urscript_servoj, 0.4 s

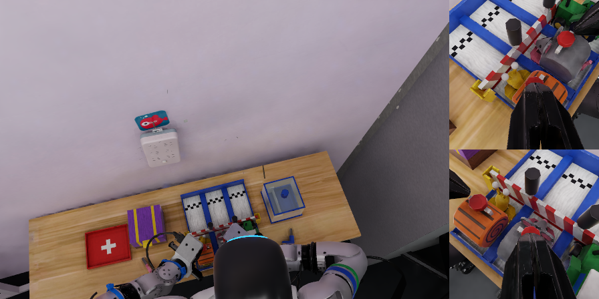R joints -41 -43 81 -22 64 20 -36, 209 21 92, 47 57 -67, 77 -64 0, 0. L joints -11 66 -58 -27 -48 10 15, 191 104 95, 57 -48 -67, -64 -77 1, 0. Camera -32 31 1159, 44 -1 -90, -5 -100 -1
servoj([-0.7210, -0.7531, 1.4181, -0.3888, 1.1123, 0.3562, -0.6355]) # right
rq_move(255) # right
servoj([-0.1843, 1.1543, -1.0128, -0.4675, -0.8420, 0.1670, 0.2544]) # left
rq_move(255) # left

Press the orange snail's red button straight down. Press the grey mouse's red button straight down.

servoj([-0.7231, -0.7256, 1.4304, -0.3183, 1.0932, 0.3480, -0.5950]) # right
servoj([-0.1862, 1.1058, -1.0307, -0.4021, -0.8145, 0.1588, 0.2410]) # left
